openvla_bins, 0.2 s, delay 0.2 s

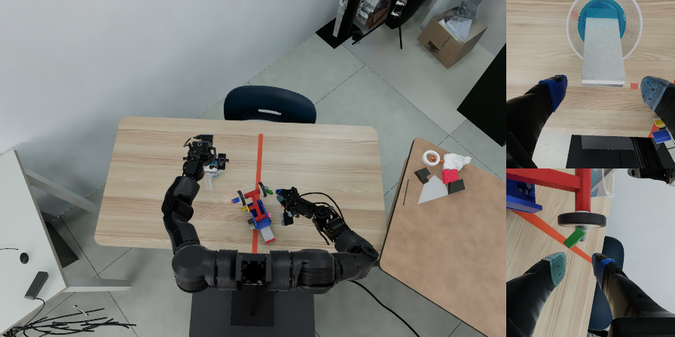R 98 101 1223, -75 -35 56, -18 -71 -68, 24. L -172 -12 1249, 0 26 97, 100 5 -1, 72. Camera 1324, -1 -35 -94

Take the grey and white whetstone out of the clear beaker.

128 128 128 128 128 128 67 128 129 133 128 128 129 199
